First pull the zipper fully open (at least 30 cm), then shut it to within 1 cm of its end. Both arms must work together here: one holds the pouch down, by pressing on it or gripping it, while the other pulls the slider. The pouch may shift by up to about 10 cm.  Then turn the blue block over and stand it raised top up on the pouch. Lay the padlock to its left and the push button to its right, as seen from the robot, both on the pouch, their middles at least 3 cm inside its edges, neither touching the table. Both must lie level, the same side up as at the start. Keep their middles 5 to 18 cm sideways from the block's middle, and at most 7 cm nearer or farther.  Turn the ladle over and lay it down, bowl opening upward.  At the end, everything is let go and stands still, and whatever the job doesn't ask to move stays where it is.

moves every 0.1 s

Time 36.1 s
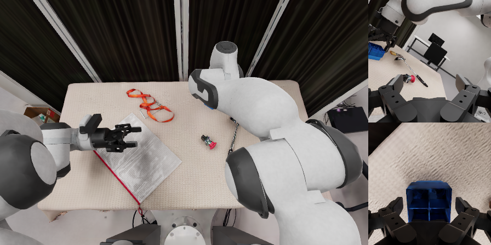C567 R534708371500600500578500438085e545588268 L459671311600500505504443418085e425569256

hold
hold
R502499500500500500460
R502499500500500500460
R502499500500500500460
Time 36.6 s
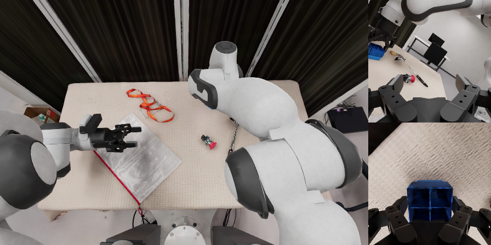C567 R534708371500600500578500438066e545588268 L459671311600500505504443418085e425569256

R502499500500500500460
R501499500500500500460
R501500499500500500460
R501500499500500500460
R500500499500500500460
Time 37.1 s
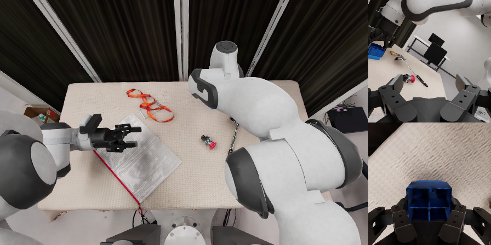C567 R534708372500600500578500438059e545588268 L459671311600500505504443418085e425569256

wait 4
R500492499
R500484499
R497470496500499502490
R494456492500499504490 L499501500
R494460490499499504490
R487464478498499510490 L498501499
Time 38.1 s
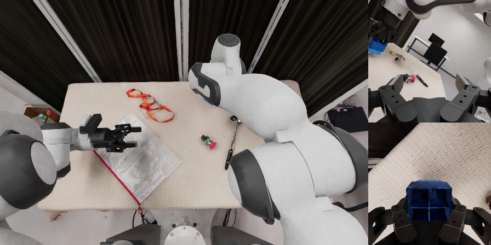C567 R532699373497600502578503437059e547584265 L459671311600500505503443418085e425569256

R480471468498498516490 L498500499
R474478459498497522490 L498500499
R471480454499496525490 L497500499
R471480454500496527490 L497500499
R471479453501496527490 L496500499
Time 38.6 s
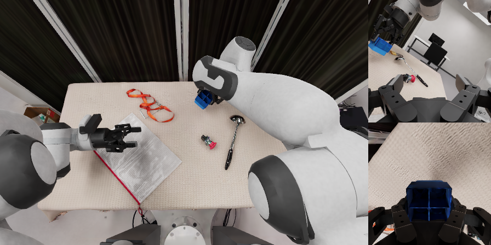C567 R522693363470595500574523437059e552576260 L459671311600500505504442418085e425569256

R470478453502496527490 L496500499
R470478453502496526490 L497500498
R470478454503496525490 L497500498
R470479454503496525490 L497500498
R469478454503496526490 L497500497
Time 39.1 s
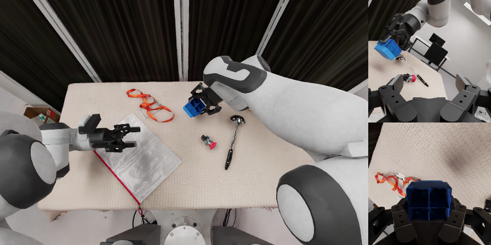C567 R509688350439580500562548438059e559569255 L458671312600500505504442418085e425569256

R469478453502495526490 L497500497
R469477453502495526490 L497499497
R469476454502495527490 L497499497
R469476455503496527490 L497499497
R469476456503496527490 L497499497
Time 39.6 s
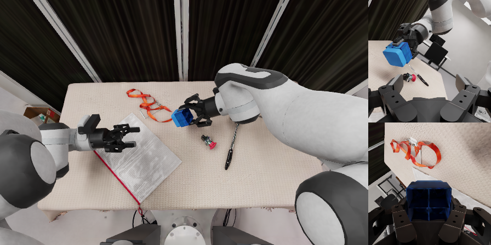C567 R497683336416555499544566439059e564567252 L457671311600500505504443418085e425570256

R470476456503496527490 L497499497
R469475457503496527490 L497499498
R469475458504497527490 L497499499
R469476459504497528490
R470479460503497527490 L506499500
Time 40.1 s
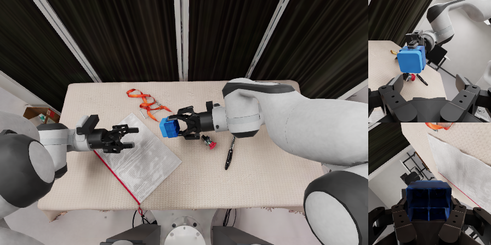C567 R485676322403525497522578441059e566567252 L456671311600500505504443418085e424570256

R471481462503497527490 L513499500
R477485470503498522490 L529499501
R483487478503499517490 L540500501
R490489487503499512490 L541500502
R495489492502500509490 L541501502
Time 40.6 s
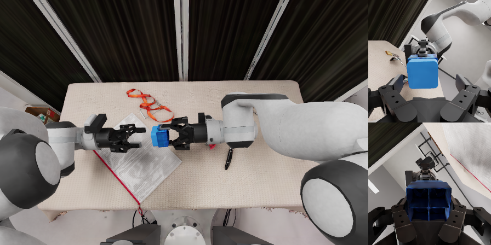C567 R478674313400505496506581441059e567570256 L464671311600498501500443418085e426570257

R498489495502500506490 L536501502500497502500
R499490496502500505490 L531500502500496502500
R499490496502499504490 L526499502500496503500
R499491495502499504490 L522498502500495503500
R499493495502499503490 L519497502500495503500
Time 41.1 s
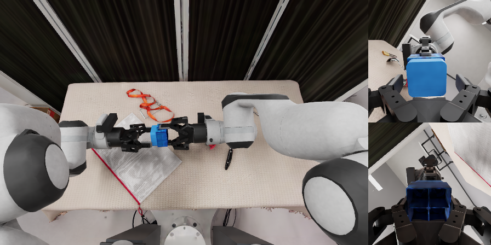C567 R478672313400501496503581442059e568570256 L473672311600498500499443418085e430570258

R500496496 L517497501500495503500
R500498497 L517497501500496503500
L517498501499496503500
L518498501499496502500
L516498501499496502500
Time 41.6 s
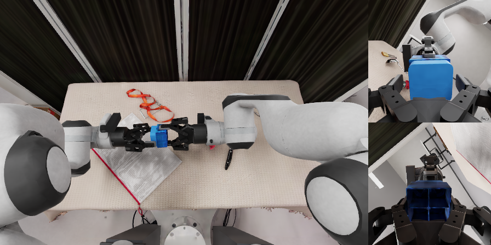C567 R478671312400500496502582443059e569570256 L476672311600498501499443418085e431569257

L513498500499496503500
L510498501499496503500
L508498501499496503500
L508498501499496503500
L508498501499496503500
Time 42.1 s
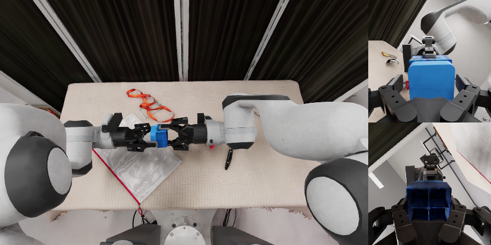C567 R478671312400500496502582443059e569570256 L477672312600499502500443418085e431568257

L508497500499496502500
L506497499
L503498499
hold
L498500501
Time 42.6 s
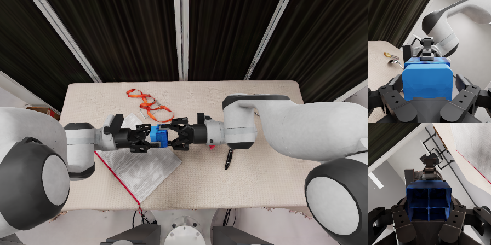C567 R478671312400500496502582443059e569570256 L479671311600500505504443418085e432566254

L498501502
L498501502
L498501502
L498501502500500500460
L498501502500500500460
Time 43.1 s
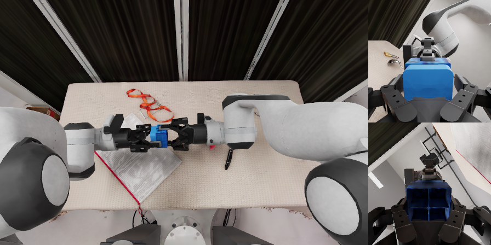C567 R478671312400500495503582443059e569570256 L479671311600500505504442418076e432566254

L498501502500501500460
L498501502500501500460
L499500502500501499460
L499500501500501499460
L499500501500501499460
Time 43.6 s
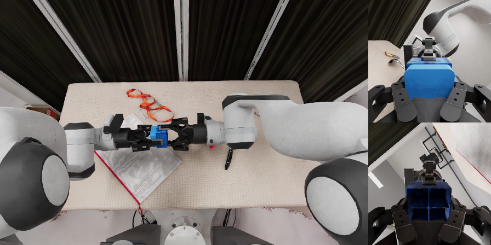C567 R478671312400500495503582443059e569570256 L479671311600501505504442418059e432566254

L499500501500501499460
hold
hold
hold
hold
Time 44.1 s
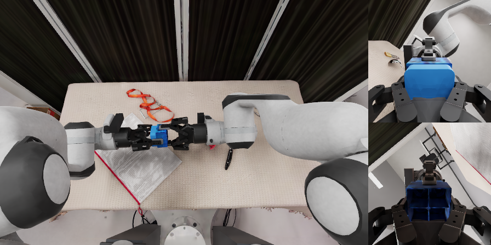C567 R478671312400500496503582443059e569570256 L479671312600500505504442418059e432566254

hold
hold
hold
hold
hold
R500500499500500500520
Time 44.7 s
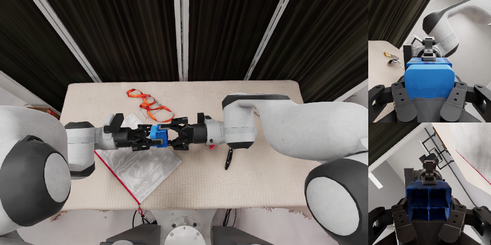C567 R478671312400501495503582443059e569570256 L479671312600500504503442418059e432567255

R500500499500500500520
R501500499500500500520
R501500500500500500512
L503500497
L504500497
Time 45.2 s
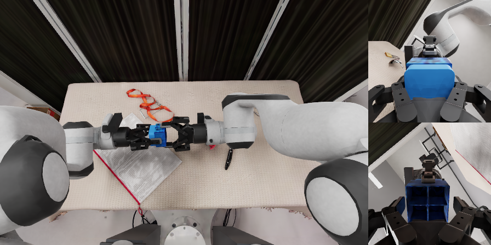C567 R478671312400500495503582443079e569570256 L478671312600500505504442418059e432567255

L504500497
L504500497
L504500498
L503501498
L503501498
L501500499
R508500500 L493501499
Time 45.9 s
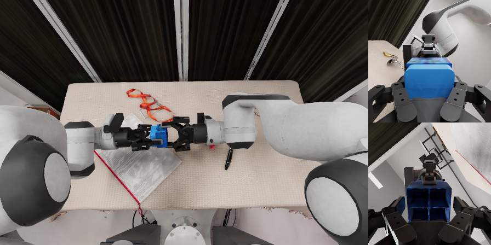C567 R478671312400500495503582443079e569570256 L479671312600500503503442418059e432567255

R517500500 L486500499501500501490
R531501503501499499500 L477502499502501504490
R541502506503498497500 L471503499504503506490
R538501507503498497500 L473502501505503506490
R539502512506494493500 L476503502508505511490
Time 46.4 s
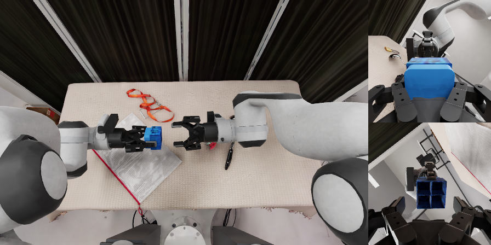C567 R489672313400504493507584446079e571569255 L473673310600504501503443418059e431567254

R539503516509491490500 L481505502510507515490
R526501515507492492500 L487504503510506513490
R527501521509491490500 L489505503511507515490
R529504522511489488500 L489507501513509518490
R535507525513487485500 L488511500514511521490
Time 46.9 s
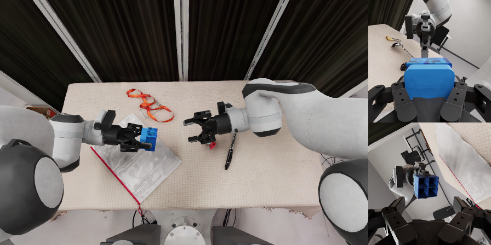C567 R502673316403518482524588458079e573568253 L468676309597521492504450413059e432564251

R539509529514486483500 L487510501515511522490
R540510532515486482500 L486509502515511523490
R539511533515486482500 L485508501516512523490
R538513533515486482500 L485508501516512522490
R538514533516486482500 L485508500516512522490
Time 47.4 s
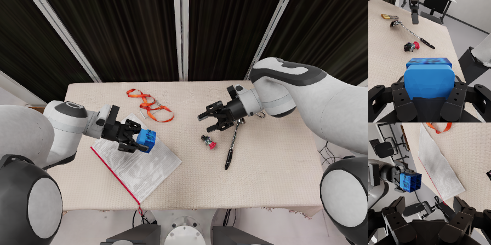C567 R518675324414542471549585482079e574568253 L464680309586548482501463407059e435560245

R538515533516486482500 L485509499515511522490
R538516533517486482500 L484509498515511522490
R538516534517485483500 L485509497515511521490
R539516534518484483500 L485508496515512521490
R539516534518484484500 L485507496515512521490
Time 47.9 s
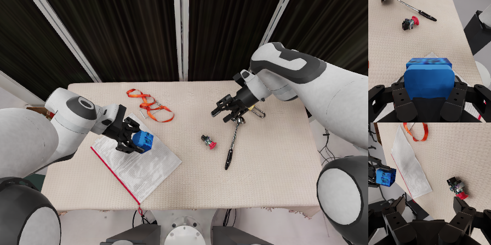C567 R534677332433567467569572508079e573568254 L459685308567571479495476403059e439557239

R539517535518484484500 L485507497515512521490
R539517535517484484500 L486507497515511521490
R539517535517483484500 L487506497515511521490
R539517535517483484500 L487506497514510522490
R539517536517483484500 L487505497514510522490
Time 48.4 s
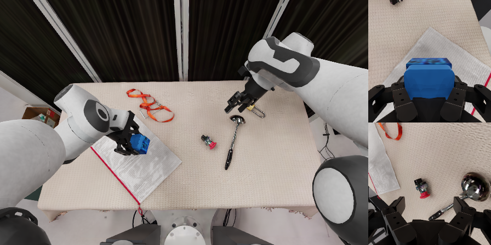C567 R550680341456585472579552534079e572568254 L454690307542589481483487402059e441554232

R540518535517483485500 L488505498514510521490
R540517535517483485500 L488504498514510521490
R540517535517483484500 L488504498514510521490
R540516535517482484500 L488504499515510521490
R539519534516483484500 L490509499514509518490
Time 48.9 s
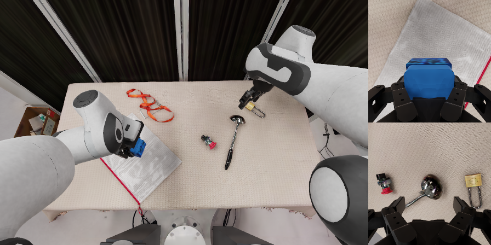C567 R566683351480597484578525557079e571569254 L449694307514598489470494405059e442552228

R537523531515483485500 L492513499513508516490
R525522523511487490500 L495511499510505511490
R519528519508490493500 L497515501508502507490
R515530517507492495500 L499519503506501503490
R514530516506492495500 L500522505505500502490
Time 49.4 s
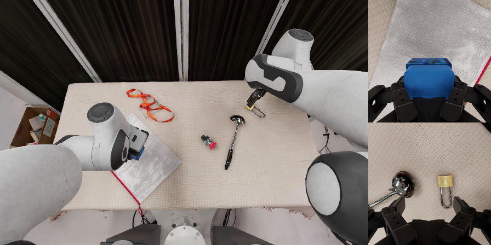C567 R577688357494600494573509568079e571570256 L447699305501600496464497407059e443553228

R512529515505493496500 L500523505504500502490
R510526514505494496500 L501521506504500502490
R506521512504495498500 L502514506504500501490
R504519511503495498500 L502511507503500501490
R503517510503496499500 L502509507503500500490
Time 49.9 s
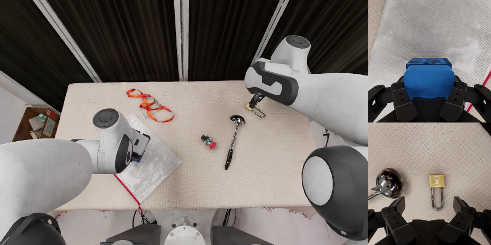C567 R581693359498600497571504570079e571572258 L446706304500600497464497407059e444555234

R503517511503496498500 L502509508504500500490
R503518511503496498500 L502509509504499500490
R503519511503496498500 L502510508504499500490
R502518511503496499500 L502509508503499500490
R501516510502496499500 L503506508503499499490
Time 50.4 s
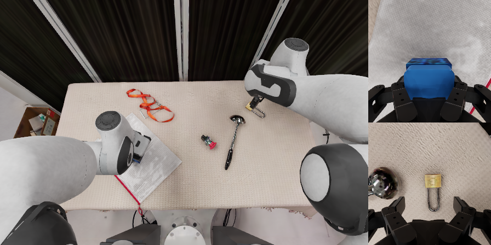C567 R582696360500600498570502571079e572573259 L446709304499600497463497407059e445556237

R500514509502496500500 L503504508503499499490
R499512509502497500500 L503501510504499499490
R499511509502497500500 L502500510504499499490
R498510509502497500500 L502500510504499499490
R498510509502497500500 L502500509503499499490
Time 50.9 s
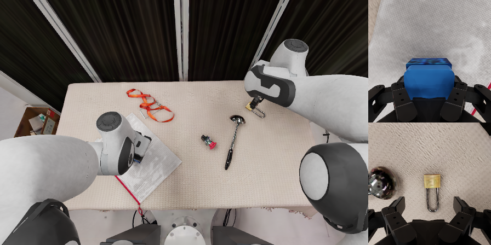C567 R583697361500600499569501572079e572574260 L446709305499600498464498407059e445556238

R498510508 L501500507
R498508507 L500501505
R499504505 L499501504
R499500505 L499500503
R499498503 L499500502
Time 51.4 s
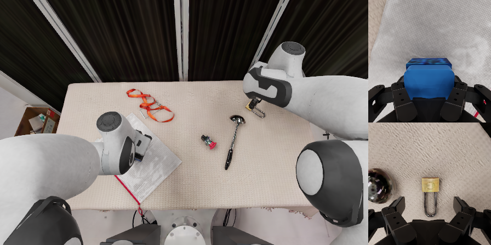C567 R582700362500600500568500573079e572576261 L447710306500600500465500406059e446557238

R499497502
R500498500
R500499498
R500500497
R500500497
R500500497
R500500497
R501500497
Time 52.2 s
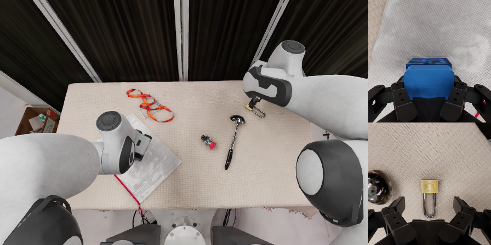C567 R582699363500600500568500574079e572576261 L447710307500600500464500407059e446557239

R501500498
hold
hold
hold
hold
R499503500500500500485 L500500499500500500526
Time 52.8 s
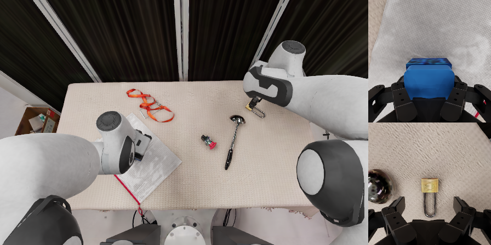C567 R582699363500600500568500574077e572576262 L447710307500600500464500407059e446557239

R499508501500500500485 L500500499500500500526
R498518503500500500489 L500500499500500500526
R498525504 L500500499500500500518
R499525506 L500500499500500500509
R500524509
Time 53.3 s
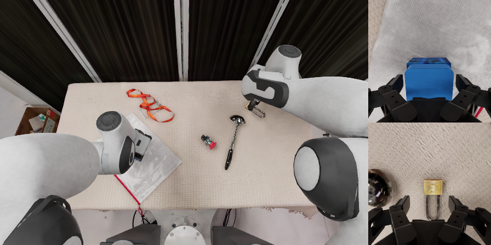C567 R581705361499600498567502574064e572578263 L447710307500600500464500407085e446557239

R501521510
R501518510
R501515510
R501513510
R501510510
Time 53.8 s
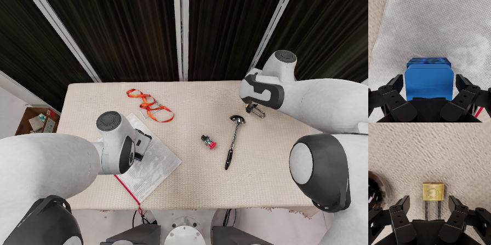C567 R581710362499600498567502574064e572581266 L447710307500600500464500407085e446557239

R501510509
R501510509
R501511509
R501509509
R502507509
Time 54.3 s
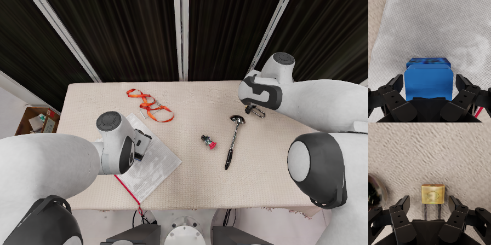C567 R581713362499600498567502574064e573583267 L447710306500600500464500407085e446557239

R502504509
R502503508
R501502508
R501502508
R501502507
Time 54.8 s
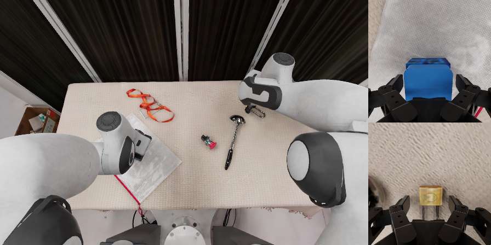C567 R581713363499600499567501574064e573583267 L447710306500600500464499407085e446557239

R500502505
R500502502
hold
hold
hold
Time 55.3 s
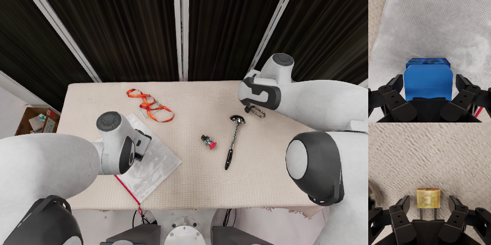C567 R581714364500600500568500574064e573584268 L447710306500600500464499407085e446557239

hold
hold
R500499499500499500460
R500499499500499500460
R500499499500499500460
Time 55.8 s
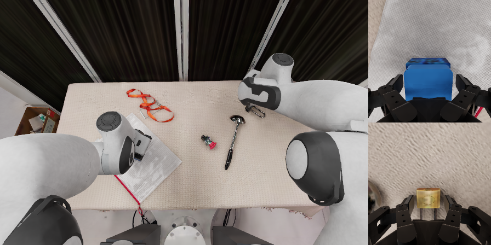C567 R581714364500600500568500574045e573584268 L447710306500600500464499407085e446557239

R500499499500500500460
R500499499500500500460
R500499499500500500464
R500499499500500500464
R500499499500500500464
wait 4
R500491499 L500491500
R500482499 L500483500
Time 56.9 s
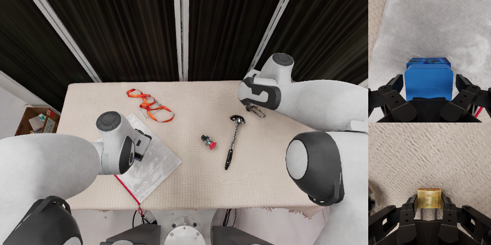C567 R581714364500600500568500574037e573583267 L447709307500600500464500407085e445556237

R497462498 L498466499499499500500
R494444497500502500490 L496453496497497499500
R484439492499504500490 L491454494495495498500
R475441487498507500490 L487460494493492497500
R470450482498508500490 L485470494491490497500
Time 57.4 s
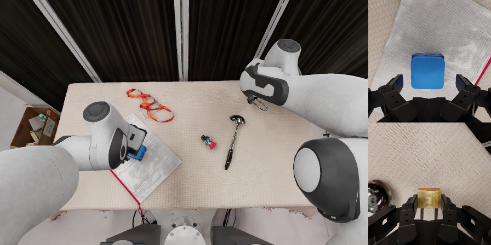C567 R578698366499600502570499571037e571577262 L445696306504600497467498406085e442552226

R462466479498509500490 L483481494489488496500
R456478477498510500490 L482487496488486495500
R453486476498511500490 L481491497487486495500
R451491475497511499490 L480493498487486495500
R452493476498511499490 L480493499487487495500
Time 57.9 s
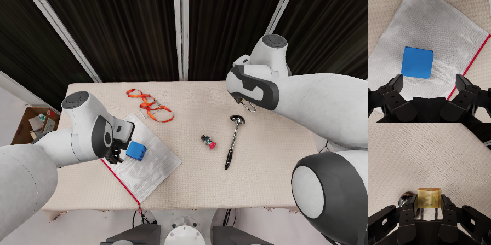C567 R561691361499600501578500562037e566571257 L440690302513598486481488402085e439551223

R453494477498511499490 L480494500487487494500
R466495481499508499490 L484497501489490496500
R466495482499508499490 L483498502489490496500
R465495483500509499490 L483499501488490496500
R460495483500510499490 L481498500487488495500
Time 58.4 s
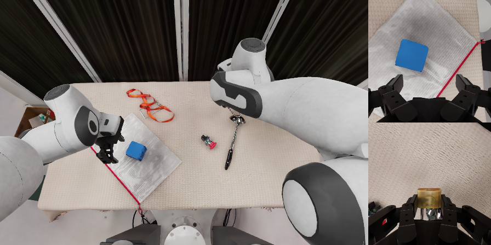C567 R546691356499600500585501553037e561569254 L436688301522595477493478403085e438552224

R467495485500508499490 L482499502489490496500
R464495485501508500490 L481498502489490496500
R463495485501509500490 L481498501488489496500
R459495484501510499490 L481497500487488495500
R467495486500508499490 L483498501488490497500
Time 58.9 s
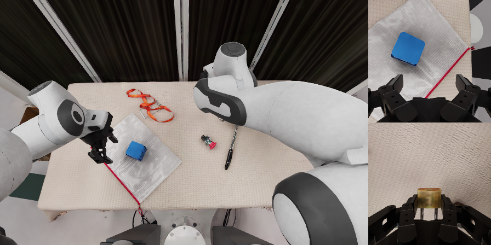C567 R531691352499600500590501544037e556568253 L431685299532590471502469405085e436553228

R465495486501508499490 L482498501488490497500
R464495485501509499490 L482497501487489496500
R460496484500511499490 L480496500486487496500
R467496486500509500490 L482498501487489497500
R465496486500508500490 L480498501487488497500
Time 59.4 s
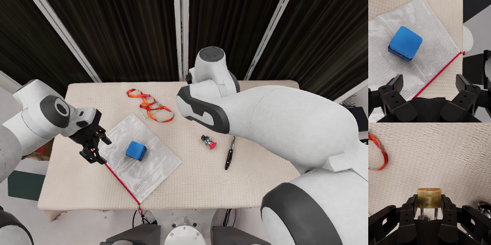C567 R517690348499600500594501535037e551568251 L426683298542584466510459409085e435554232

R464496486500509500490 L481497501486488496500
R460496486500510499490 L480496500485487496500
R467496488501508499490 L482497501487489497500
R464496489501508499490 L481497500487489497500
R462496490501509499490 L481497500486488497500
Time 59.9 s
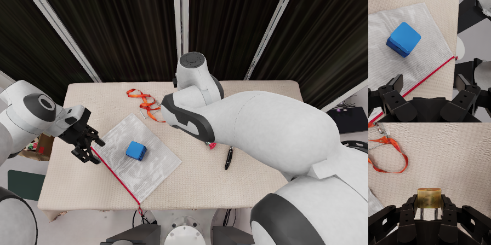C567 R503690342500600500597500525037e547568250 L422681297552578463517449416085e432556237

R457496490500510500490 L479495499484487496500
R465496494500508500490 L481497500486489497500
R463497494500509500490 L480497500486489497500
R461499494500510499490 L480497500486489496500
R456501493499510499490 L479496499484488495500
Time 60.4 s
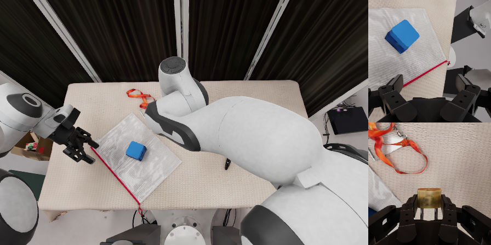C567 R490689338499600501599501515037e543568248 L418679295561569462523439424085e429559242

R462502495499508499490 L481497500486490497500
R460502495499508499490 L479497500486489497500
R460502495499509498490 L480496499485489496500
R456501494499510498490 L479495498484488495500
R463501496498508498490 L480497499486490496500
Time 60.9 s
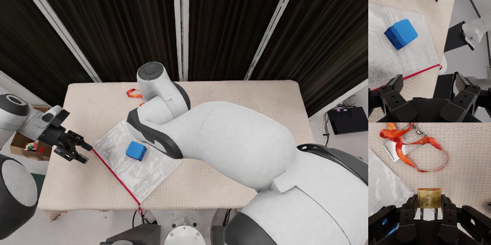C567 R475689334499600501600501505037e537570248 L413676294570561463527429434085e426562246

R461501495498508498490 L479497499486489496500
R459501495499509498490 L479496499485489496500
R455501494499510499490 L479494498483488495500
R462502495499508499490 L481496499485490496500
R460502494499508498490 L480497499485490496500
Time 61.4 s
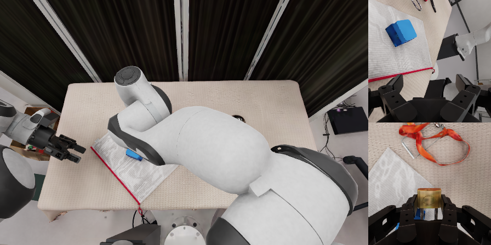C567 R461689330498600501600502495037e531574248 L408674293579552467529421446085e421565250

R459502494499509498490 L479496498485490496500
R454502494499510498490 L478495498483489495500
R461501496499508498490 L480496498485491496500
R460504495499509498490 L479496498485490495500
R458507495499510498490 L478495497484489495500
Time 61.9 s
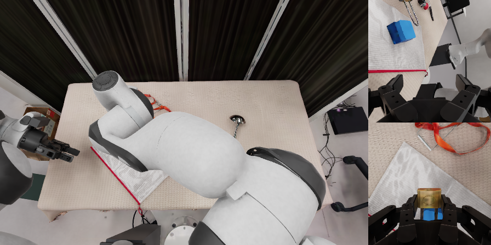C567 R447689326499600501599502484037e525578249 L404672292586543471529414458085e417569252

R455510495499511498490 L477494497483488494500
R455519495499511498490 L475494496482487493500
R457528495499511498490 L474494496482487493500
R461534496499511498490 L474494496481488493500
R469538499500509498490 L476495496482489493500
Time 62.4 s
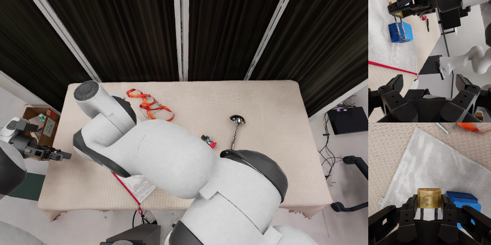C567 R433696322498600500596501471037e517587250 L397669290593532481527407474085e411573254

R476537502500507498490 L479496497484490494500
R482532504501505498490 L481497498485492495500
R485526506501504499490 L484497498486494496500
R487521506502503499490 L486497498487495496500
R488515506502503499490 L488498498489497497500
